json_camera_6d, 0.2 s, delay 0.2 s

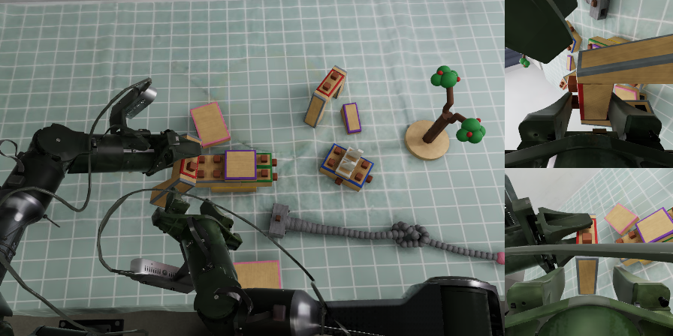R -101 55 674, -32 -53 78, 76 35 55, 56. L -114 -26 726, 73 -2 69, -65 28 70, 42. Camera 856, 0 -38 -93
{"right": {"position": [-0.101, 0.055, 0.674], "rotation": [0.565, -0.771, -0.294, 0.761, 0.349, 0.547], "gripper": 0.056}, "left": {"position": [-0.114, -0.026, 0.726], "rotation": [0.211, 0.959, -0.191, -0.654, 0.283, 0.702], "gripper": 0.042}}

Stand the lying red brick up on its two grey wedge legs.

{"right": {"position": [-0.101, 0.055, 0.674], "rotation": [0.566, -0.771, -0.293, 0.760, 0.350, 0.548], "gripper": 0.056}, "left": {"position": [-0.107, -0.023, 0.715], "rotation": [0.190, 0.965, -0.179, -0.637, 0.260, 0.726], "gripper": 0.000}}
